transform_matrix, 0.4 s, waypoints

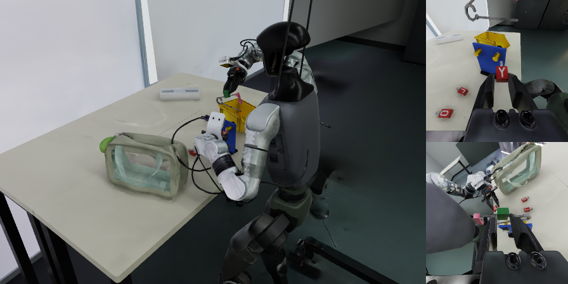R 256 -69 226, -14 88 -46, 91 -7 -42, 20. L 198 41 122, 25 -91 -33, -97 -25 -3, 19. Camera -434 949 760, 51 -69 -52, -80 -60 0
right matrix: 0.398 0.906 -0.142 0.256 0.475 -0.071 0.877 -0.069 0.785 -0.417 -0.459 0.226; gripper: 0.020
left matrix: 0.056 -0.968 0.245 0.198 -0.325 -0.250 -0.912 0.041 0.944 -0.028 -0.329 0.122; gripper: 0.019

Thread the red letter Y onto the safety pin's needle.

right matrix: 0.394 0.907 -0.150 0.256 0.475 -0.061 0.878 -0.069 0.787 -0.417 -0.455 0.226; gripper: 0.007
left matrix: -0.011 -0.998 0.061 0.175 -0.285 -0.055 -0.957 0.006 0.958 -0.028 -0.284 0.162; gripper: 0.008
